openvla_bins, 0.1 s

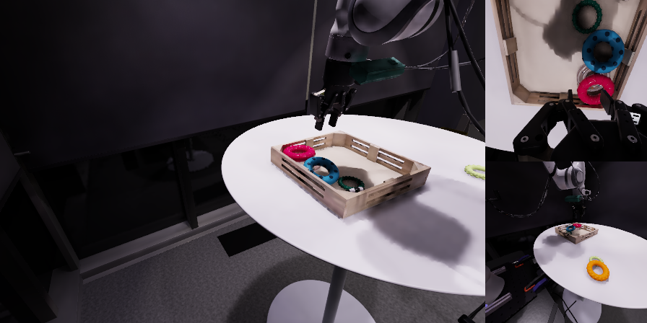R 223 -99 632, -4 81 58, -87 25 -42, 49. Camera 353, -4 -88 -47

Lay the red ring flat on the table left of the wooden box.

128 130 129 128 128 128 142
